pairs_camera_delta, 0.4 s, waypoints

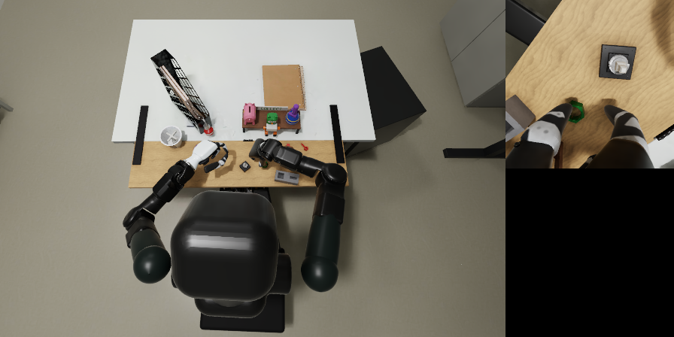R 17 -29 1145, 3 35 93, -69 -67 27, 32, tips 8 45 211, 14 92 203, -3 55 138, -25 64 135, -47 75 136. L -103 -61 1074, 93 10 36, 10 -100 2, 0, tips 10 68 195, 17 122 182, 25 88 133, 47 96 126, 69 107 120. Camera 1120, 1 -32 -95

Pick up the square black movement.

R: position x=-49 y=+5 z=-14 rotation rx=-10.4 ry=-9.4 rz=+7.2 grip=+10 thumb thumb_x=+0 thumb_y=+1 thumb_z=+0 index index_x=+0 index_y=+0 index_z=+0 | L: position x=-2 y=+0 z=+0 rotation rx=+0.0 ry=-0.2 rz=+0.1 thumb thumb_x=+0 thumb_y=+0 thumb_z=+0 index index_x=+0 index_y=+1 index_z=+0
